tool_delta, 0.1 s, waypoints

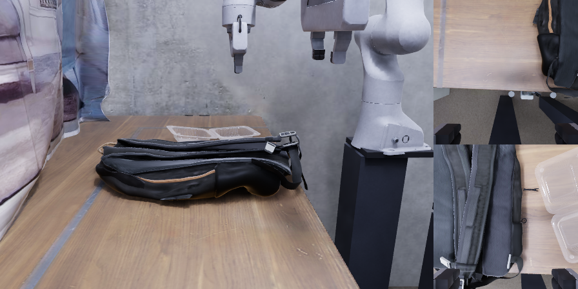R 58 89 1026, 0 99 -11, 2 11 99, 78. L 175 31 611, 1 100 0, -5 0 100, 78. Camera 341, 0 28 96, 100 0 0

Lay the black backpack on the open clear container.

R541467551504501507500
